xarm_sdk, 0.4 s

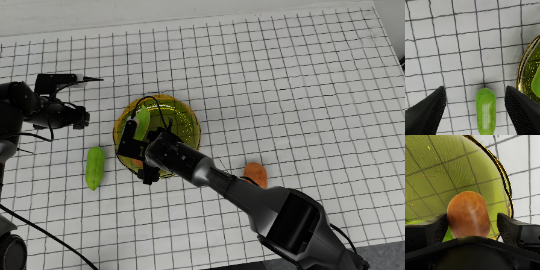R 336 116 57, 21 29 -93, -94 33 -11, 74. L 433 294 137, 22 -3 -98, -12 -99 0, 66. Camera 145 -3 751, 32 -4 -95, -13 -99 0
right.set_servo_cartesian([336.0, 115.7, 57.3, -173.1, 20.2, -106.9])
right.set_gripper_position(627)
left.set_servo_cartesian([433.4, 294.1, 137.0, 179.9, -12.5, -7.1])
left.set_gripper_position(560)

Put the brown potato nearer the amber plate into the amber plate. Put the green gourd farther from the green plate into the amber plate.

right.set_servo_cartesian([335.8, 115.9, 57.4, -173.5, 20.3, -107.0])
right.set_gripper_position(631)
left.set_servo_cartesian([400.9, 288.4, 122.5, 179.6, -12.6, -5.0])
left.set_gripper_position(644)
